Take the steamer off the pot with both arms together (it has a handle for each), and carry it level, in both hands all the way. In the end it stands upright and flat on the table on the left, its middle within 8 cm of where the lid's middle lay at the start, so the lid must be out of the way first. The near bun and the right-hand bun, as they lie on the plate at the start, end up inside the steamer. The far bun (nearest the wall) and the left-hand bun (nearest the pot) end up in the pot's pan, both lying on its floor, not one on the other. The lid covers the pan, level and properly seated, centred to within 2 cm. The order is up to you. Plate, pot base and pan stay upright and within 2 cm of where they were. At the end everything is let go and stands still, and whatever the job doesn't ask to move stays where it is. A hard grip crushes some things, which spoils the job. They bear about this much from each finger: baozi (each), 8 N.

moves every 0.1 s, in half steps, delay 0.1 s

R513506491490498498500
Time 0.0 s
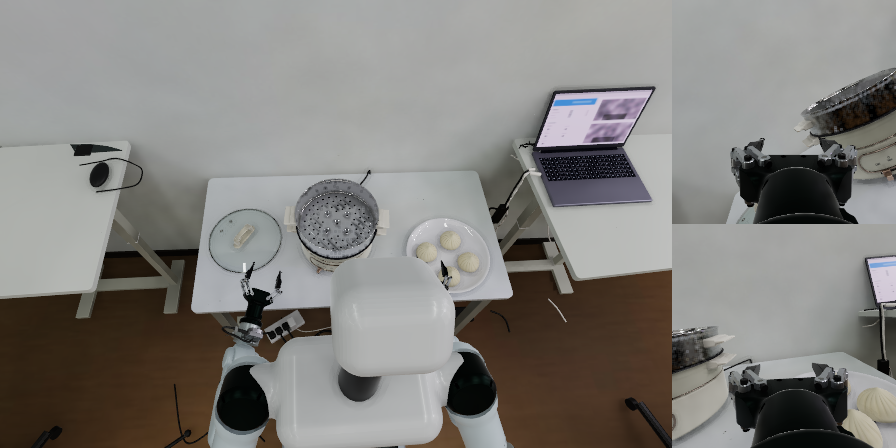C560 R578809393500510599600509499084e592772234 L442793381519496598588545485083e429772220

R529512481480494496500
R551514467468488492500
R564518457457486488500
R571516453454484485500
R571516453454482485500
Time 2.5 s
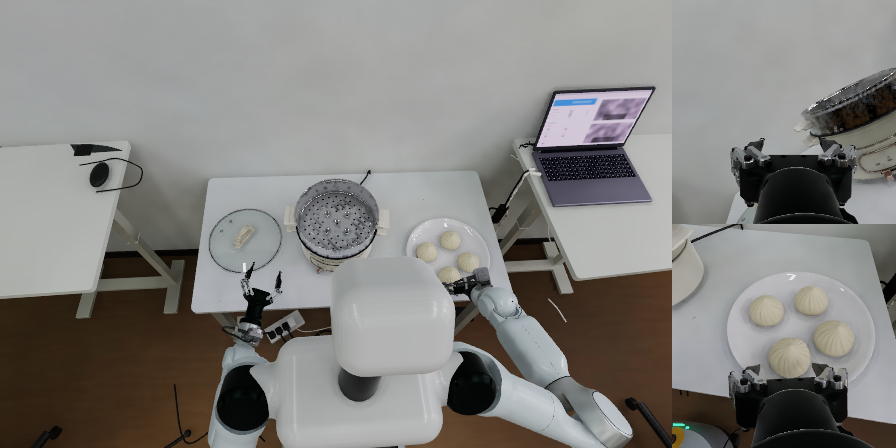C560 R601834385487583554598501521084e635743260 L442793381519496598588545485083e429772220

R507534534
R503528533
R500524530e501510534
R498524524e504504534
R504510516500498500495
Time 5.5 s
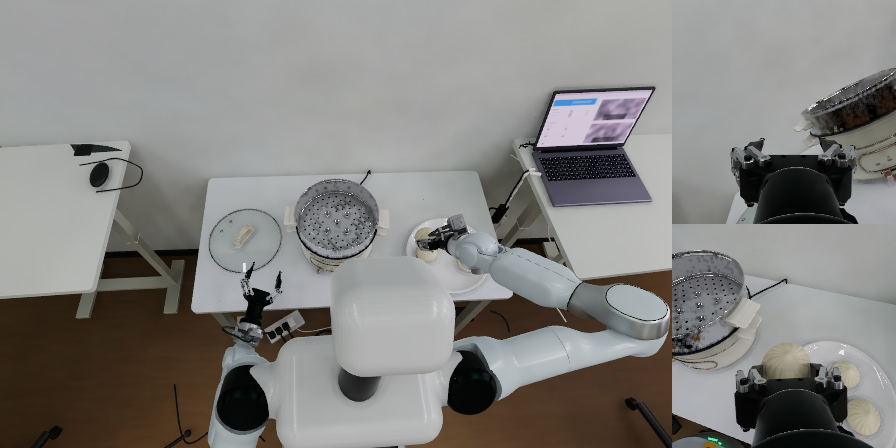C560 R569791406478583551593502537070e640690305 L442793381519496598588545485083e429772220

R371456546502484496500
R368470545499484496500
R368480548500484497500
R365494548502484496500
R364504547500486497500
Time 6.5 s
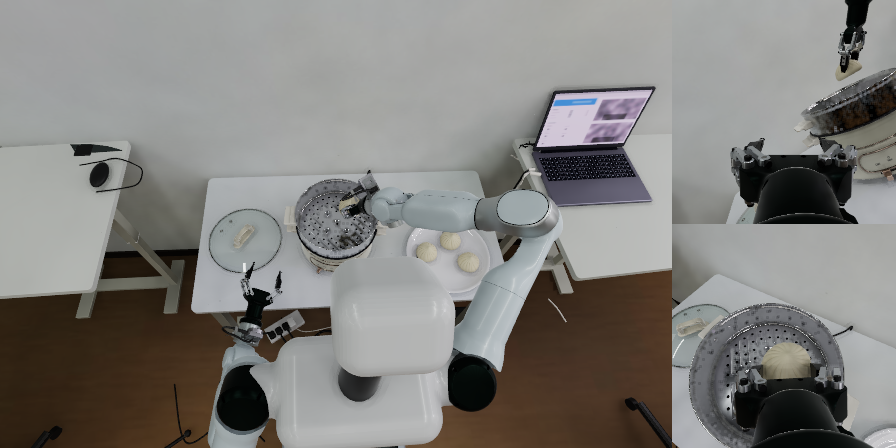C560 R506782431469583546583500556070e596675353 L442793381519496598588545485083e429772220

R379542540501488499500
R414576525500492500500
R440598512
R474598502
R490584495e491570517
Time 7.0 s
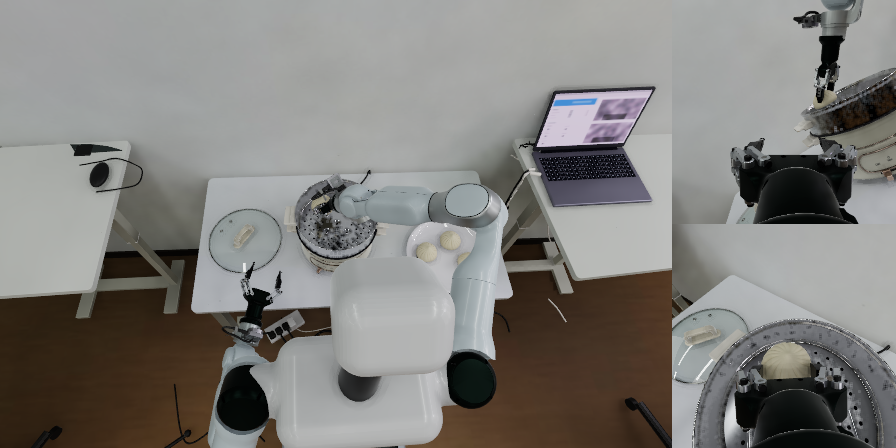C560 R484798439466583544579500561070e576687365 L442793381519496598588545485083e429772220

R499562496e504560510
R500552494
R501528499
R500510500
hold
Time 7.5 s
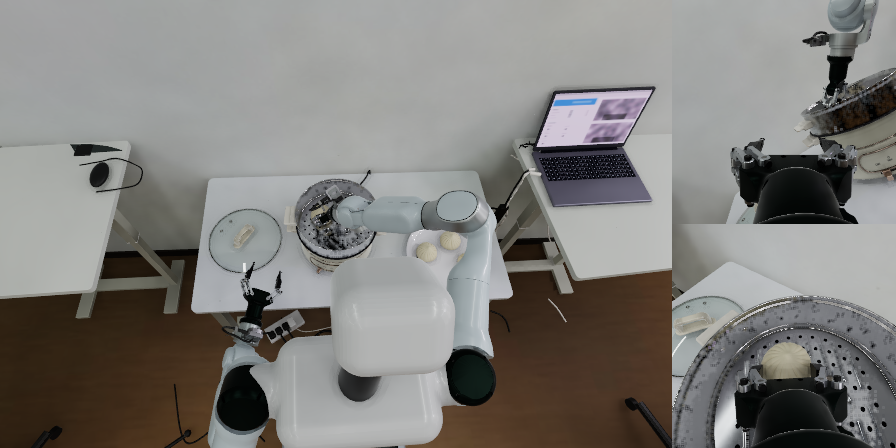C560 R483808438466584543579500561070e575697367 L442793381519496598588545485083e429772221

hold
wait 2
R500498500500498500514 L487506515487500501500
R500498500500498500514 L473512533476500500500
R504472502500500497510 L454504556463502504500
R504446502 L442510570450502505500
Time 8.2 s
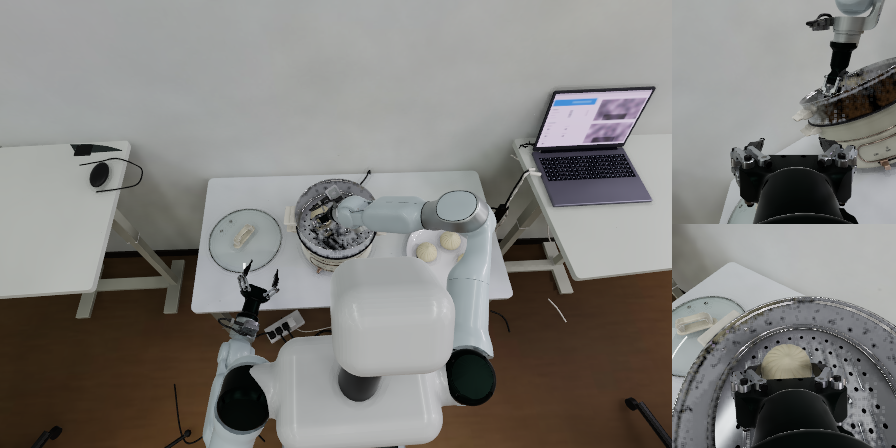C560 R483808438466584543579500562082e575696366 L438797385519511598588542478083e423772225

R500402503e536460486 L434502582447502505500
R506376503e543448479 L434504585446502503500
R545388496501502504500 L431508588447502505467
R588412487 L433516589445502505467
R624458478501506501500 L434524588443502503476
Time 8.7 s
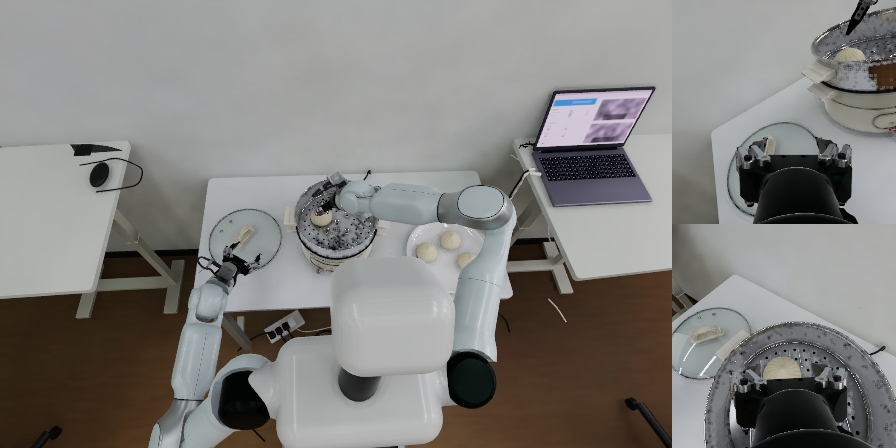C560 R488786436467584543578499562083e585686361 L423803404521559578587526457065e398770255

R637484477501508501500 L423532585442502510493e329216725
R641502471499506501500e599476436 L406556573433500513500e408218737
R640500472e595476429 L375560580423494514500e473224764
R640500472500506500500 L337548580426488517500e511234754
R639502470501508501500 L303530581428484522500e539252741
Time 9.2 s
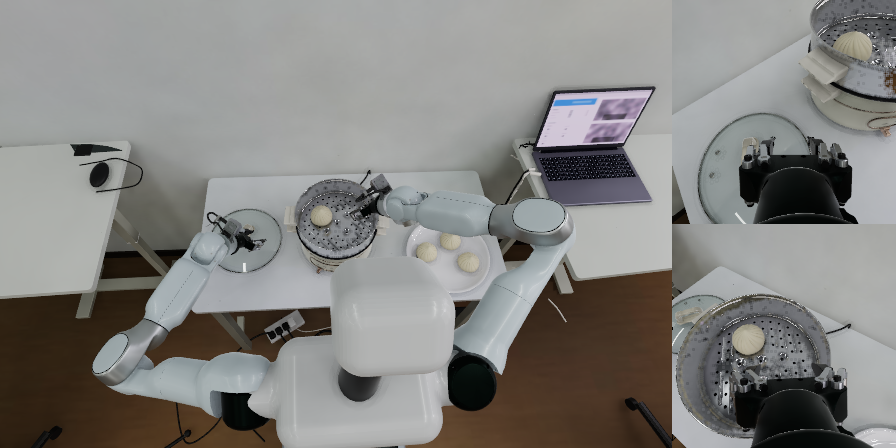C560 R520784430468584544580499560083e608680347 L430812417531580551581506442051e374738295

R636510467500508503500 L289500575446480527500e540278689
R636516465499508501500 L288466570465478530500e535308636
R633522462499506501500e572512410 L309446561482480528500e526346585
R629528460500506503500e565516408 L364448544496486520500e518398543
R628534459501508501500 L440476517501494510500
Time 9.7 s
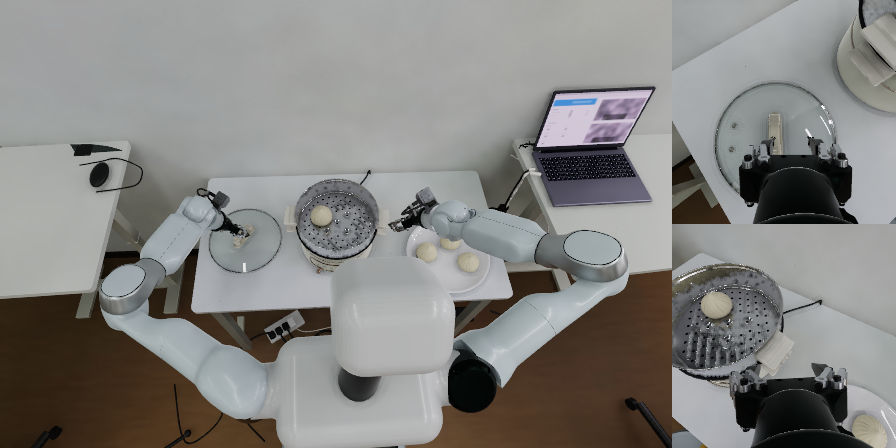C560 R553789421470584545582499557083e628683326 L409815427521593529584498446051e379712322

R622540456500508503500 L495504494
R618546454498508504500
R619548455500508503500 Le507476510
R621548457500508503500 Le509472513
R619546455500508503500e533570397 L493500501
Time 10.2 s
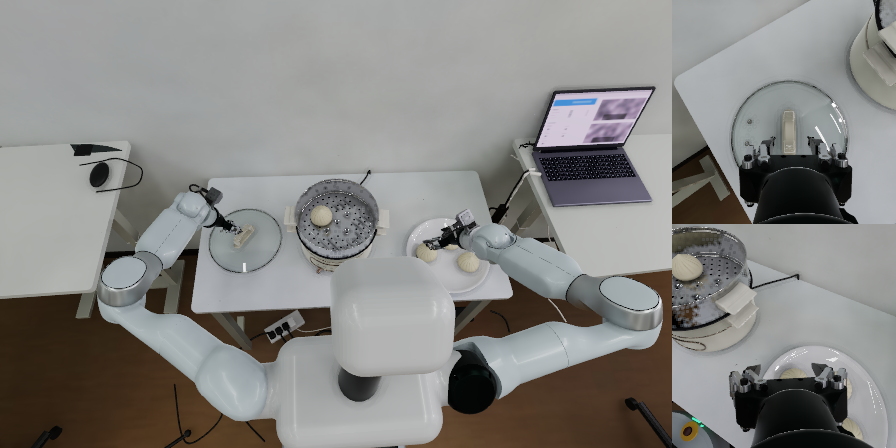C560 R583800410471584546584498555083e641694303 L405814427519594529585499447051e380705324

R619546458500510503500e525606382
R616542461501508504500
R622552453500512506500 Le512470513
R623562447498512504500e488602405 Le514466515
R606566468500510503500e492560453 L494498500
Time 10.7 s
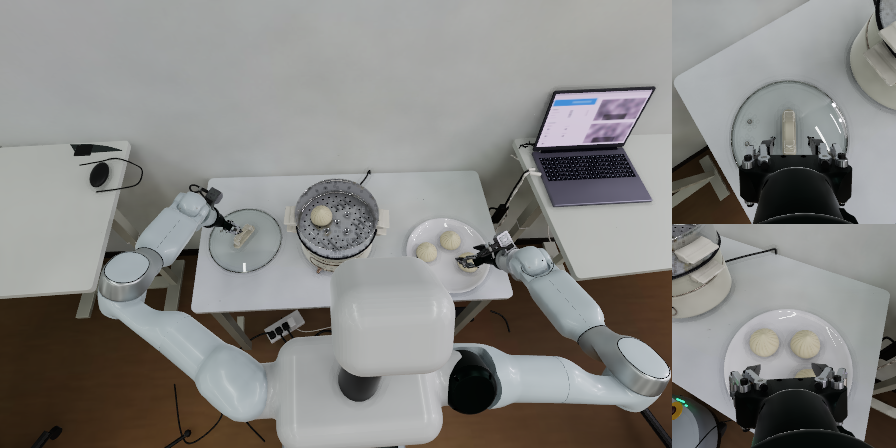C560 R612812399473584547585498552083e645714280 L405814427519594529585499447051e381702325

R590576485501510504500
R549570503
R519558518499504499500 Le514472515
R504516528 Le514474515
R496490528 L494498500
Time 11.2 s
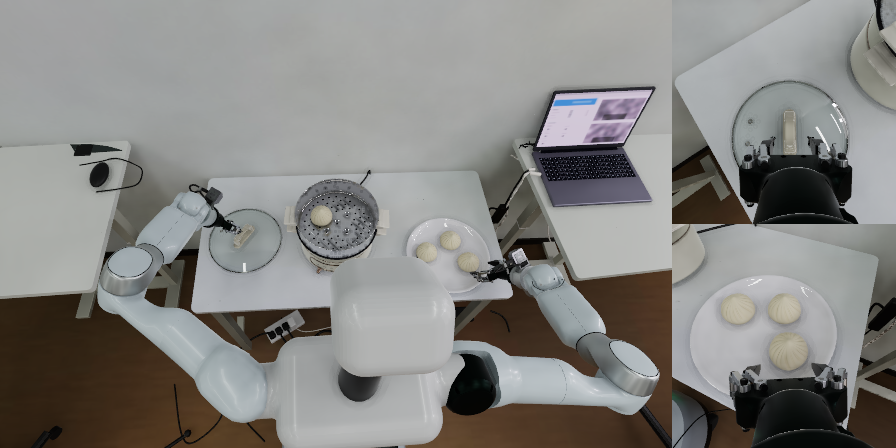C560 R627830396475584548588500547083e645720280 L405814428519594529585499447051e383699327

R497492511
hold
hold
hold
hold
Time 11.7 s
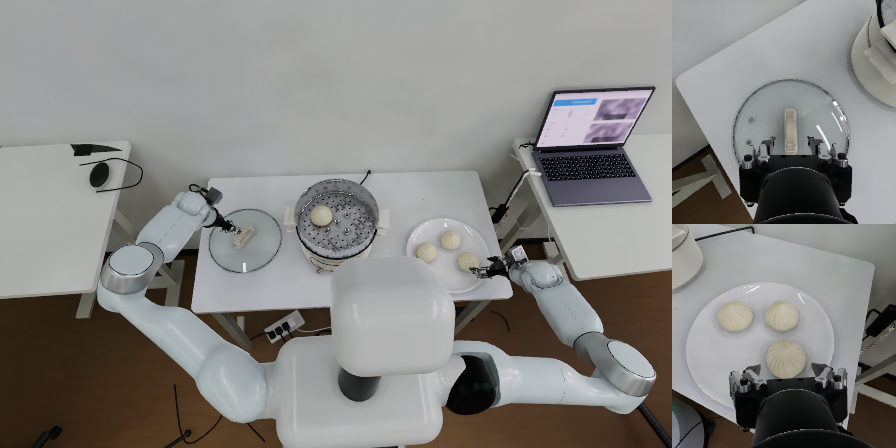C560 R626829398475583549588499547083e644722280 L404814427518594529585500447051e383698327

hold
hold
hold
R495516510
R489532521
R480538535
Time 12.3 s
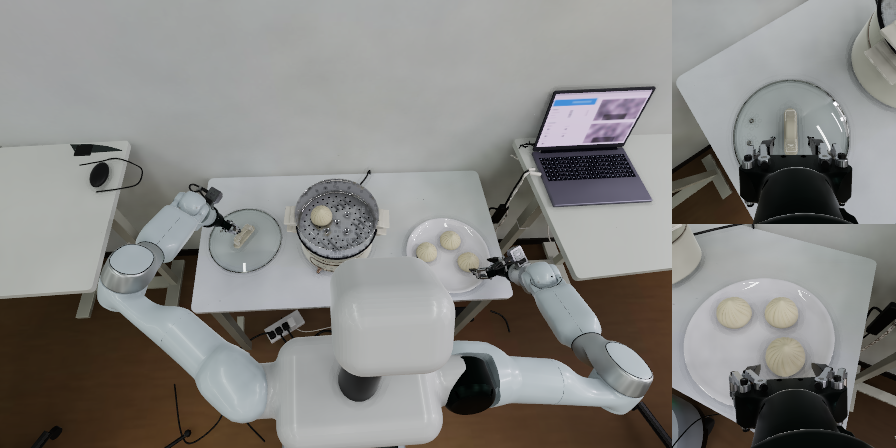C560 R627831398475584548588499547083e643726280 L404814427518594529585500447051e383698328

R479536539
R480532537
R482530530
R483524526
R486524521
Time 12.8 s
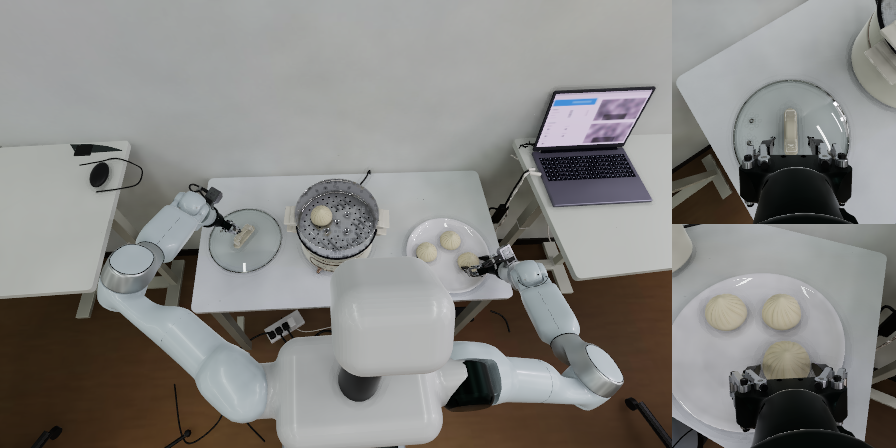C560 R623841405475584549588499547083e639741283 L404814427518594529585500447051e383698328

R491512514501500501495
R495502507499500501495
R500498503500500500494
R501498504500500500494
R501500501500500500494
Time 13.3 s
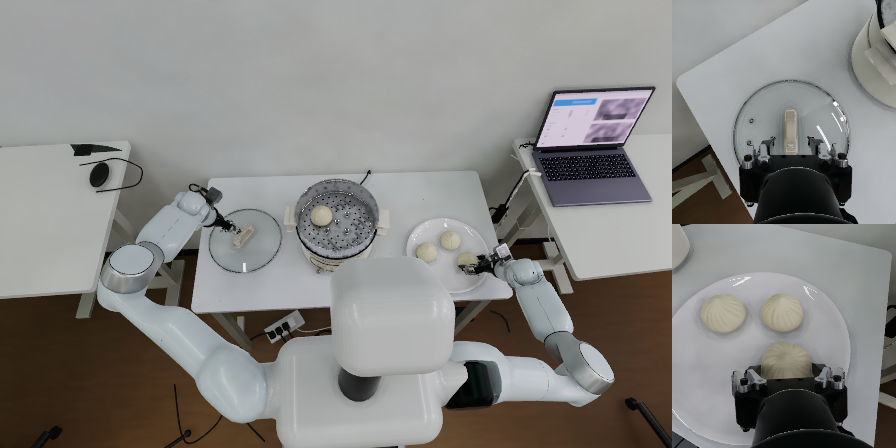C560 R622843407475584548588500547078e637745285 L404814427518594529585500447051e383698328

R499500501500500500494
R500500500500500500494
R500500500500500500494
R500500500500500500494
R500500500500500500494
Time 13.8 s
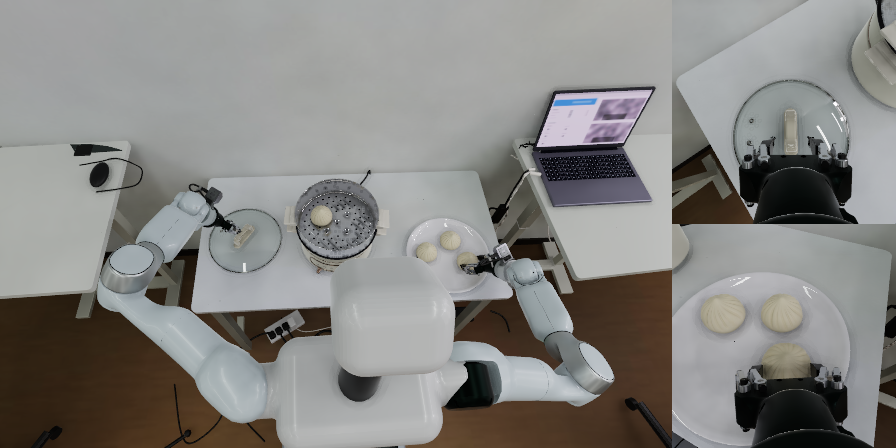C560 R622843407475584548588500547071e637745285 L404814427518594529585500447051e383698328

R500500500500500500495
R500500500500500500495
R499476501500500500507
R499450501
R494410505501498499500e528430496
R488388505501496499500e533408497
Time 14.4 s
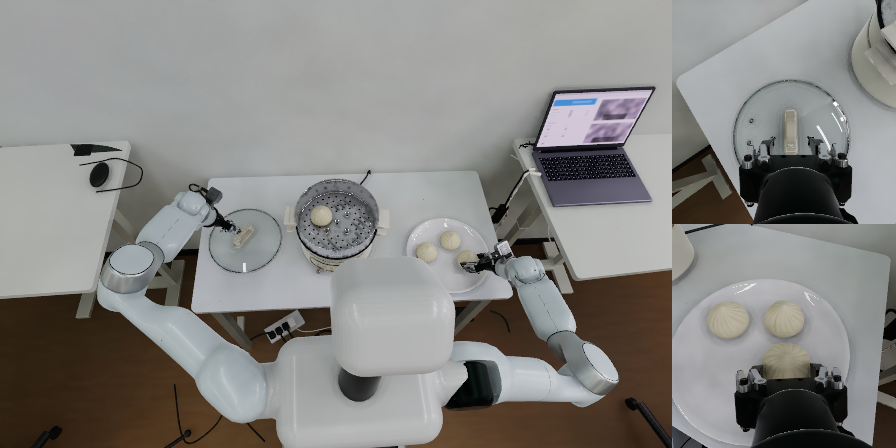C560 R620837407474584548588501547070e639741285 L404814427518594529585500447051e383698328

R481374506502494496500
R477370508502494496500
R447378513502492496500
R430392518500492494500
R397412527503492500500
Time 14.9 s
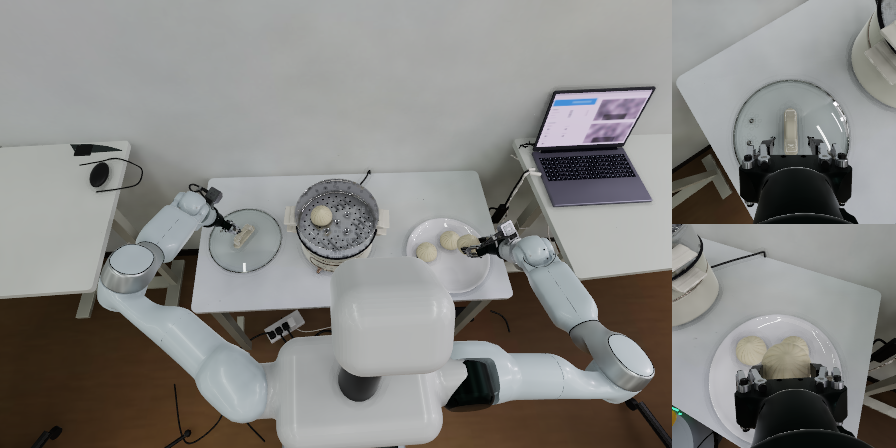C560 R611809409473584546587500550070e644722285 L404814427518594529585500447051e383698328

R381424539504494502500e499478547
R387446533504494504500e500460557
R419442533e501444554
R403426543506496497500e497434571
R375418547506496497500e489422592
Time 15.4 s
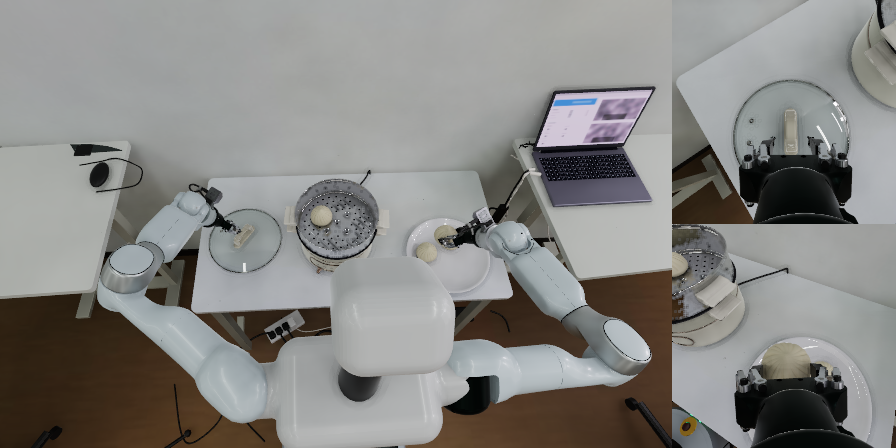C560 R590800412470584545585502553070e644719294 L404814427518594529585500447051e383698328

R346408554506494497500e478410615
R322402558504492496500e466406637
R308398560506492495500e453402652
R304404561506490492500e438406660
R308416557507488490500e425416658
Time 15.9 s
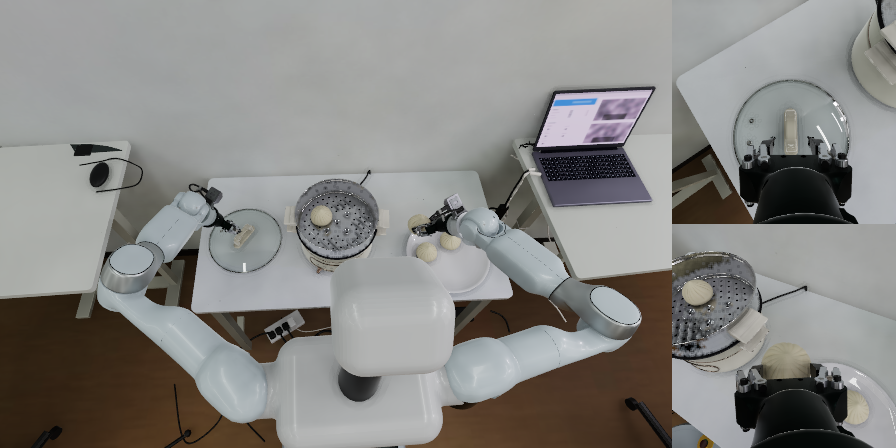C560 R559790421469584544585504553070e638710315 L404814427518594529585500447051e383698328

R325442549507486493500
R351482536503490497500
R357500531500490500500
R354502528500492500500
R369524526500494500500e404484588
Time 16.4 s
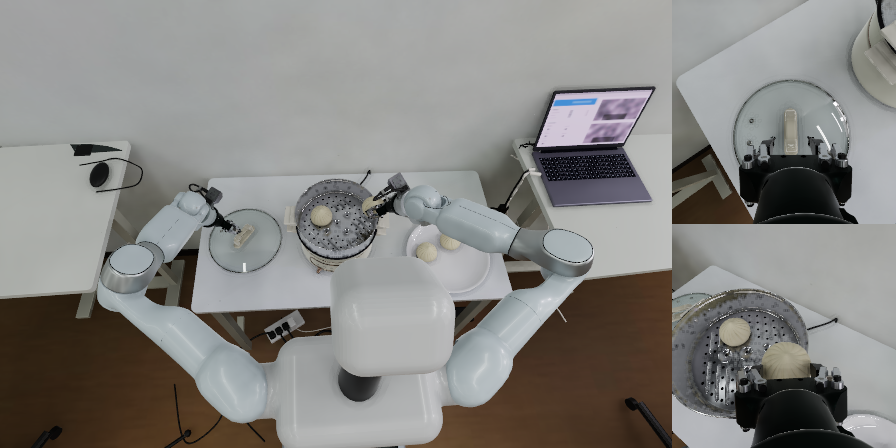C560 R526782431468584544581500559070e621701341 L404814427518594529585500447051e383698328

R379542519500492500500e405488577
R430576510500494497500
R463594504
R493598493
R499580493e478520515
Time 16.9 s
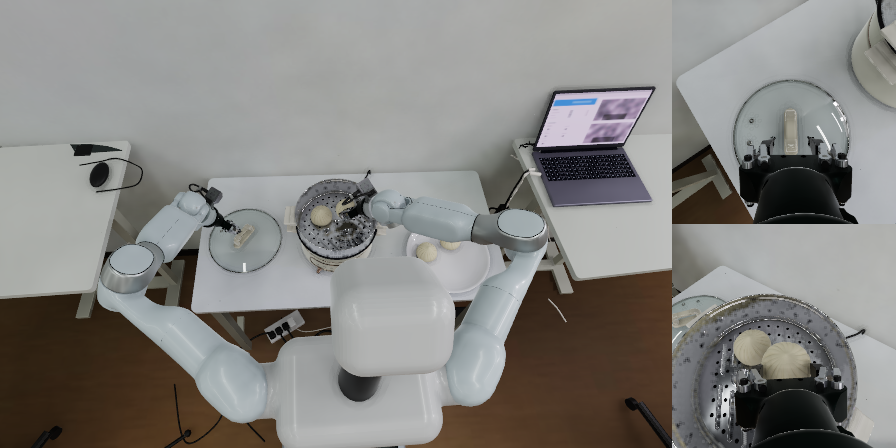C560 R507797435466583544579499561070e605703355 L404814427518594529585500447051e383698328

R500558497e481510512
R501548499
R497526500
R499512499
hold
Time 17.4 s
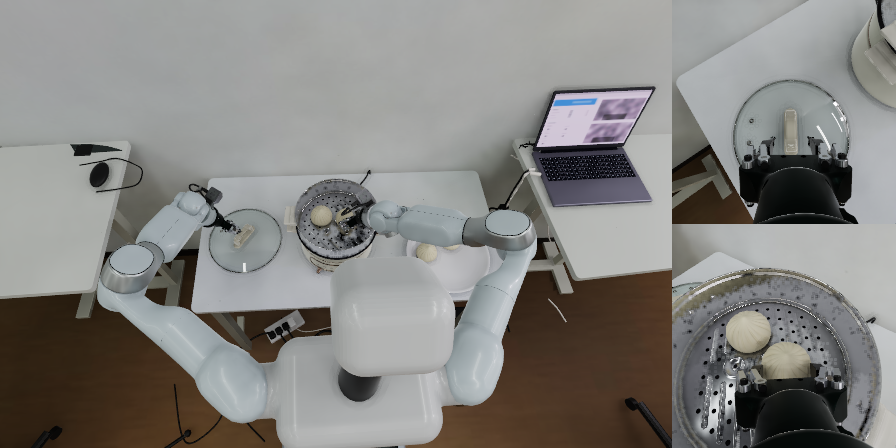C560 R506809434466584543579500561070e601707357 L404814427518594529585500447051e384698328

hold
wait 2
R500498500500500500514 L504520504
R500500500500500500514 L507540510
R500500500500500500510 L509560510500504500500
L508564512
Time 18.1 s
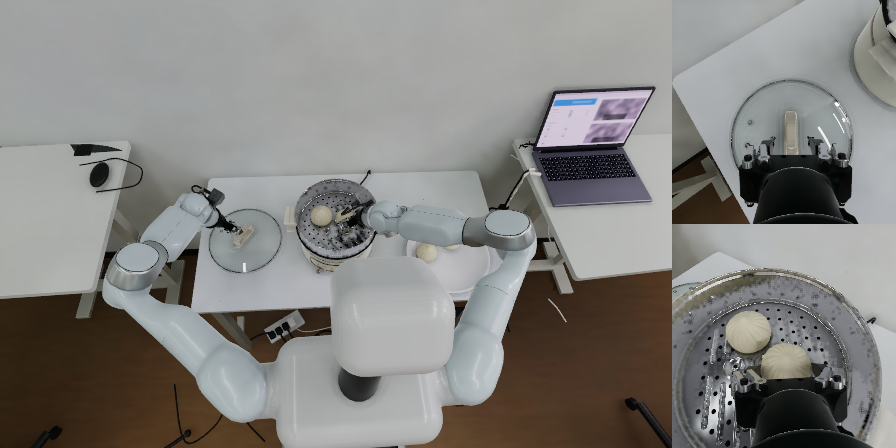C560 R506808435466584544579500561082e601706357 L405819429518594530585500447051e385700330

R500474500e500472500 L505558509
R500448500e504456496 L507550510e527524529
R500404503 L507540510e526518528
R506380503501496499500 L501536504
R537388504503476500500 L497522500499500501460
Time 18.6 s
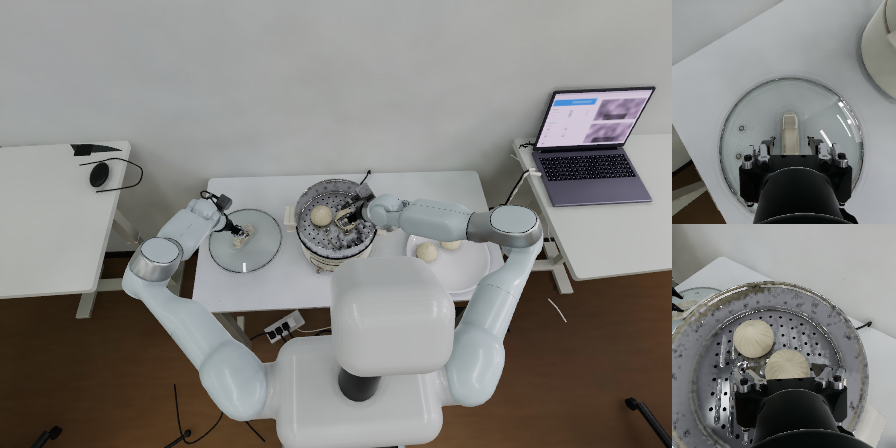C560 R506797433467584542578500562083e603699356 L408831432519594530584500446051e391707337

R566412501503460503500 L499510499497500500460
R605458504501458499500 L499504499499500499461
R610486505501454499500e536458459 L497504497500500500480
R609504500500452497500e518466475 L499504496500500500480
R609508503502454496500 L499504496499500501480
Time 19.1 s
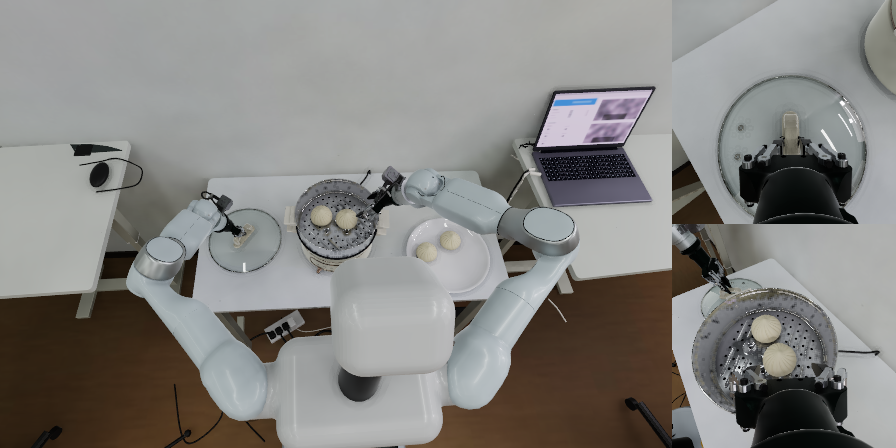C560 R521784431451584524546501589083e613689347 L408833433519594529584500446020e392707338

R593518504501454499500 L499482496e501478501
R588536501500456497500 L499458496
R565542500499466496500 L503422503501510499490
R543538499499476496500 L508392514504518499490
R518522499499488499500 L508368517504522499490
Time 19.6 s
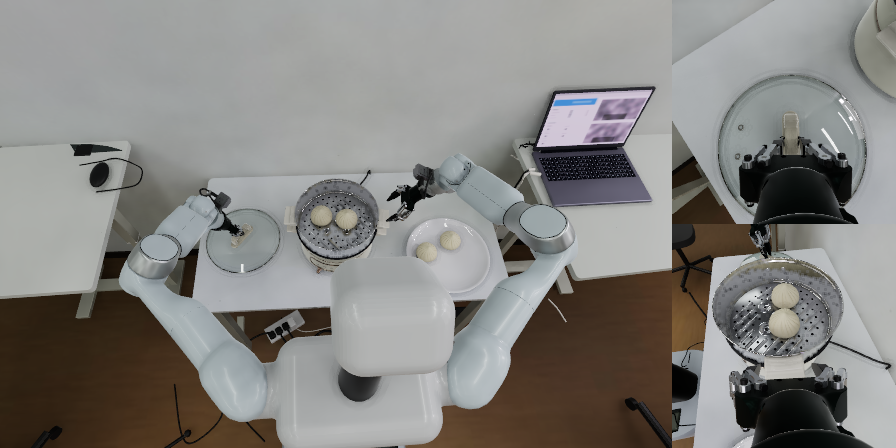C560 R540789430446584505508499600083e612690348 L408824430520595526581499442020e391701337

R507512502 L509354513504526499490
R500504500 L508348514504526499490
L508346514504526499490
L518350513504528499490
L526350517506530500490e509448486
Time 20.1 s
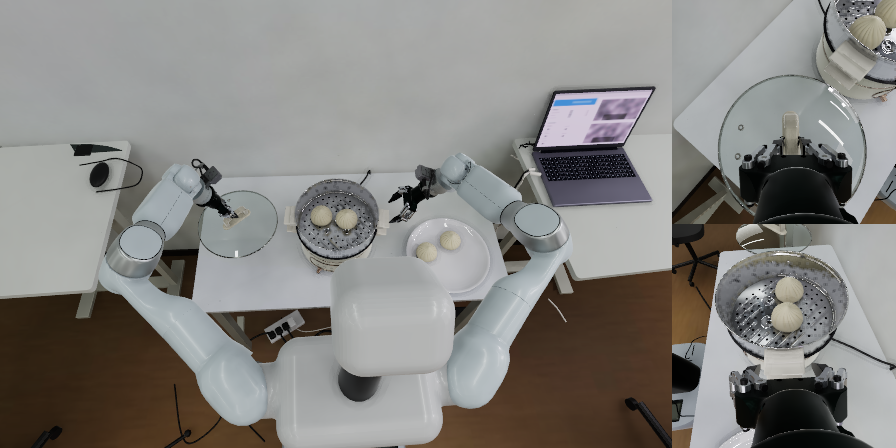C560 R542791430446584503504500600083e611691349 L410788430527594520563498423020e391683333

L567380514506532500490e516460496
L608406514506532497490
L641448506503534497490
L643474505503532497490
L643488502501530499490
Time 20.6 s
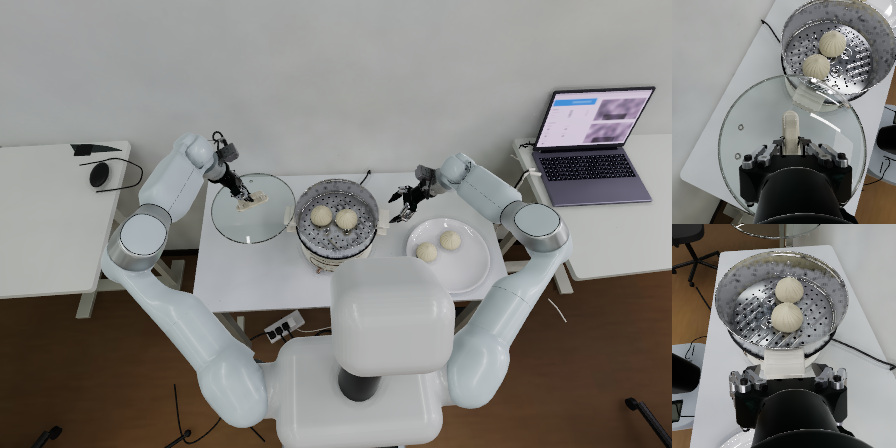C560 R542791430446584503504500600083e611691349 L431771431530594514542500409020e397675334

L646490499501528499490
L649490499500528497490e544510539
L646490499500530497490e546518542
L647490503502528496490
L644488503503528497490
